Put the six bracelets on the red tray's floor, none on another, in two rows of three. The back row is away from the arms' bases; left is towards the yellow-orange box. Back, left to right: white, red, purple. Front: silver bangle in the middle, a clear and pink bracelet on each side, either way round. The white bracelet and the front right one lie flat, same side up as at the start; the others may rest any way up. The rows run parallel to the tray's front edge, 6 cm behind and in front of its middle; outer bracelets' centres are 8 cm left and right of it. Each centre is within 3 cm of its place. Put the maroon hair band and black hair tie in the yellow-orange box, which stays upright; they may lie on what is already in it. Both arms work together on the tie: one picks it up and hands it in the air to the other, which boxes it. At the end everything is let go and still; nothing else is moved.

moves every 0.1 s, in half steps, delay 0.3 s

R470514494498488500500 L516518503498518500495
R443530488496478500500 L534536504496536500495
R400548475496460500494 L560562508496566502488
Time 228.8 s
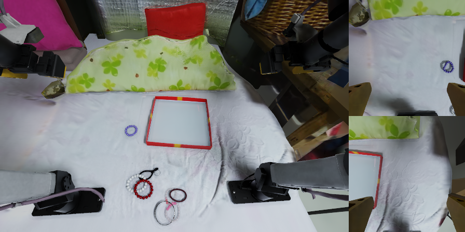C551 R582563348497587549600500507094 L408567336500590543600499503094

R374554465498450498494 L583576512496592500490
R361560454496442498488 L597584511496608500488
R363566450496444498488 L603586511498616500490
R370570441496446496488 L603590513498618502488
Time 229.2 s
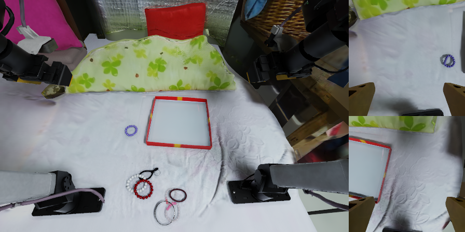C551 R563574343485590541595501533086 L416580337511593535596499473079

R375570431494446496488 L601594511498618502489
R377566423496448496488 L599594511500618502488
R379564423498450496489 L599594511500620502489
R377562423498452494488 L598594509502620504488
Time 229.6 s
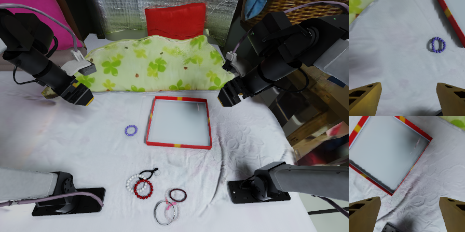C551 R542586334475592530579502562070 L429594339525595521571497430063

R375564425497456492491 L598594509504618502488
R375570425495458490490 L594596507512614503488
R377570421497458490493 L590598508520610501489
R388568408497456492490 L566582501516584501492
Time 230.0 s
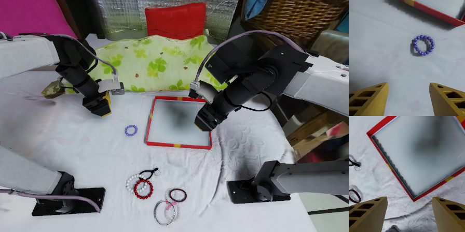C551 R517598318468593517550501587052 L446612342528596501512497401043

R399566395499456492492 L543568493508560501500
R418564378499456490490 L520540495504534500500
R433564367499456488493 L508520499502520500500
R443564366501458492491 L504506498502512500500
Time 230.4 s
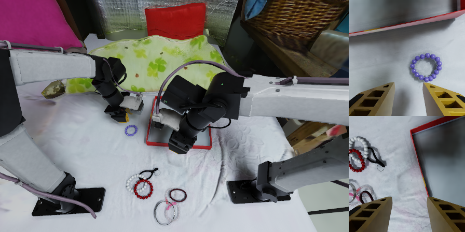C551 R499609303469595507526502597040 L456624343527596497473504404033

R445562370502460498493 L504504500502508500500
R459556405502472502495 L504504500502506500500
R474556438502484502500 L504504500
R490536475 L504504498
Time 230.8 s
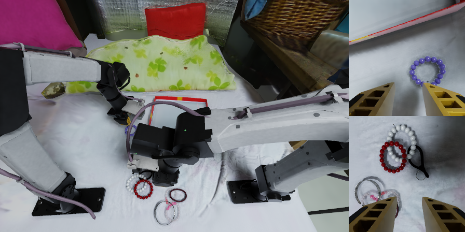C551 R488621277472596497495502600028 L457626343526596496467505406033

R497520490 L502504498
R496506498
R496504498
R496504498
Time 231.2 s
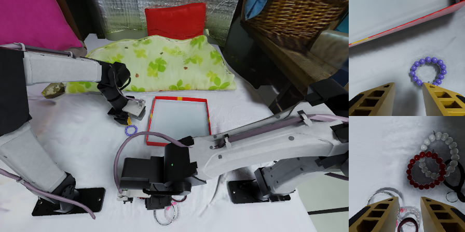C551 R486626271472596495489502599027 L457627343526596496465506406033

R496504498
R498504500
R498504500
hold
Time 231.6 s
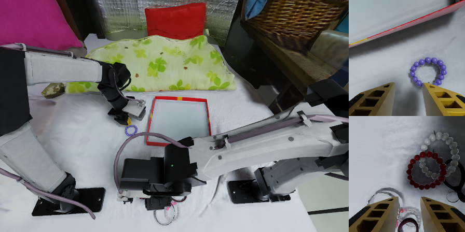C551 R486626271472596496490502599027 L457627343526596496465505406033

hold
hold
hold
L498478498506488496500
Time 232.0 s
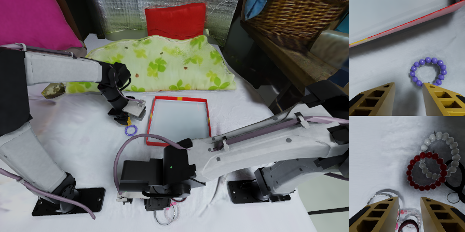C551 R486627271472596496490501600027 L457627343526596496465505406033

L494458498513476493500
L488454493509444491500
L484456497505416488500
L479472490495396490500
L473484486487384491500
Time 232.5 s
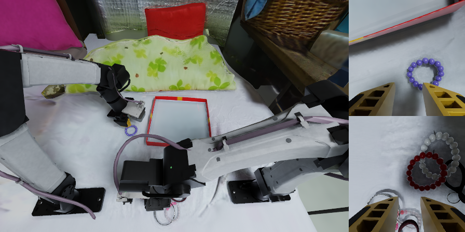C551 R485627271472596496491501600027 L457625342528596501473509404033

L471486488485380491500
L471486492489380491500
L478498498490402493500
L484510505494422496500
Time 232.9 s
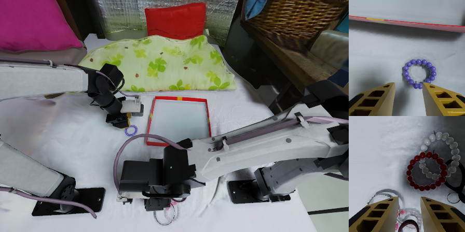C551 R485627271472596496491501600027 L454624338528595513529505404033

L492506505496450498500
L492498503498470500500
L494492506502482500500
L496492506502490500500
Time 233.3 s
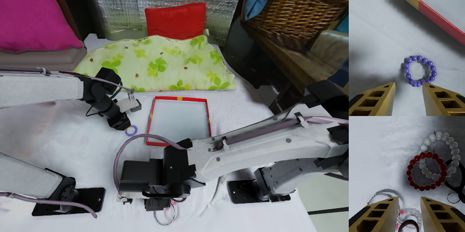C551 R485627271472596496491501600027 L452626338524595518559500419033

L496492504502492500500
L498492504504494500500
L498492504
L498492504
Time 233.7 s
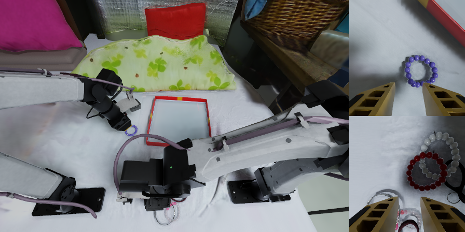C551 R485627271472596496491501600027 L452626338523596518564500423033

L500492502
L500492502
L500496502
hold
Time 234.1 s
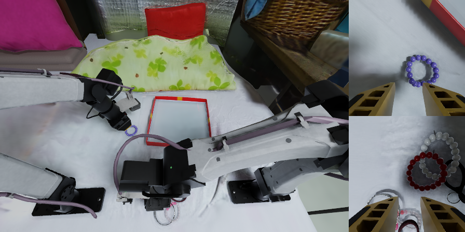C551 R485627271472596496491501600027 L451626338522595520565501424033

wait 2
L509514509
L519528517502498498500
L515550511494498502500
L504570494483498507500
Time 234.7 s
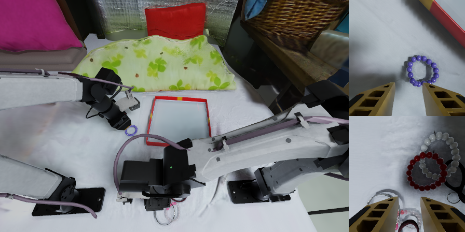C551 R485627271472596496491501600027 L452625339523595522565502424033

L497568490481498507500
L499558492484498505500
L498544494488498505500
L498538494488498503500
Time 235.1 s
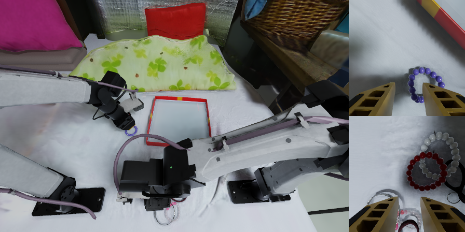C551 R485627271472596496491501600027 L454632341522595520565501424033

L498528494492500503500
L500522496494500502500
L500514496494500502494
L498512494494500502494
